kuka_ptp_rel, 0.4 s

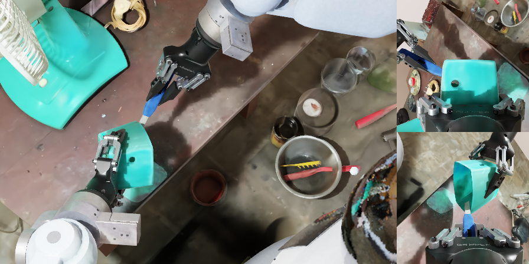R joints -2 46 -30 100 -1 9 -64, 468 1 177, 7 66 -75, 57 59 57, 21. L joints -20 -16 75 -124 9 6 22, 430 99 145, 46 -58 -67, -53 43 -73, 91. Camera 76 201 1218, 27 -20 -94, -60 -80 0

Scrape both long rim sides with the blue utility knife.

R: PTP_REL {A1 -0.14, A2 0.43, A3 -0.23, A4 -1.14, A5 -0.41, A6 0.79, A7 0.30}
R: GRIP(0.0)
L: GRIP(49.9)
